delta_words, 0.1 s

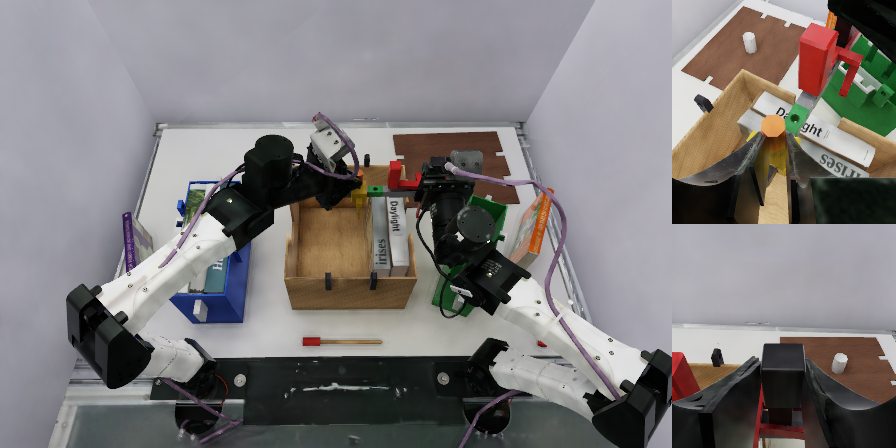R 186 587 474, -1 -13 99, 100 -3 1, 26. L 36 613 465, 85 20 49, 50 -1 -86, 14. Camera 944, 0 86 51, 100 0 0

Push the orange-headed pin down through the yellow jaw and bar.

R left 1 up 2 tipleft 1 close 26 L right 2 down 15 away 2 tipnear 2 tipleft 1 close 14
